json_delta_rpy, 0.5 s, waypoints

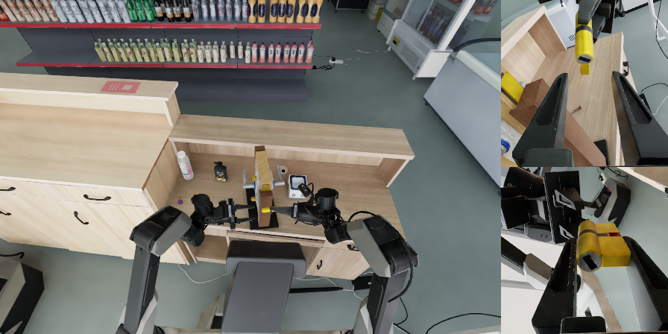R 349 -76 309, 24 96 -17, 39 -25 -88, 33. L 340 8 302, 11 -99 3, -91 -11 -40, 32. Camera -59 5 1013, 65 1 -76, 1 -100 0

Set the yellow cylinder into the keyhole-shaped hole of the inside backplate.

{"right": {"position": {"x": -3.2, "y": 2.3, "z": 0.1}, "rotation": {"roll": 0.3, "pitch": 0.1, "yaw": 0.6}, "grip": 0.00}, "left": {"position": {"x": 3.8, "y": -40.5, "z": 3.3}, "rotation": {"roll": -0.7, "pitch": 1.1, "yaw": 0.3}}}
